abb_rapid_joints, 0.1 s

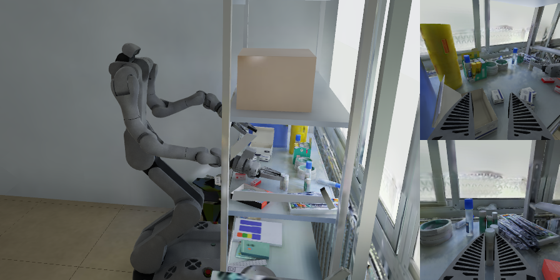R joints -76 -2 -10 -73 7 0 -24, 501 -266 61, 95 -25 -17, -26 -97 1, 16. L joints 90 24 -6 -121 -11 45 -35, 359 163 137, 76 -51 -41, -56 -83 0, 78. Base. Camera 308 -1878 828, -9 94 -34, 100 9 0
T_ROB_R: MoveAbsJ [-75.6,-2.0,-9.8,-72.6,6.9,0.0,-23.5], vmax, fine, tool0;
T_ROB_R: g_MoveTo 16.3;
T_ROB_L: MoveAbsJ [90.5,23.6,-6.2,-120.7,-11.3,45.1,-35.2], vmax, fine, tool0;
T_ROB_L: g_MoveTo 77.9;
Set_base [0.0,0.0,0.0];

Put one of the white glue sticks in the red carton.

T_ROB_R: MoveAbsJ [-75.7,-2.1,-9.6,-72.8,7.3,-0.2,-23.2], vmax, fine, tool0;
T_ROB_R: g_MoveTo 0.0;
T_ROB_L: g_MoveTo 79.8;
Set_base [-0.1,-0.1,0.0];
